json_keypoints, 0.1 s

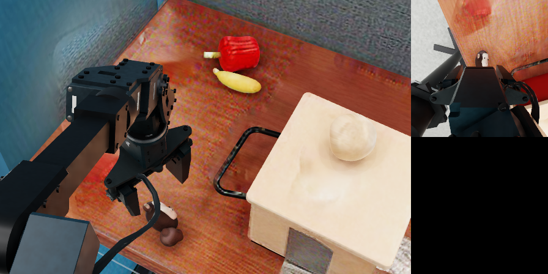R 212 92 95, 1 1 -100, 97 -26 0, 56. Camera -32 -138 627, 49 33 -80, 56 -83 0
{"arm": {"points": [211.4, 90.0, 214.5, 175.7, 101.5, 94.4, 248.7, 82.0, 94.6]}}

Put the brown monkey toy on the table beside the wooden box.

{"arm": {"points": [211.1, 89.5, 228.1, 176.2, 102.1, 107.9, 249.6, 82.2, 108.5]}}
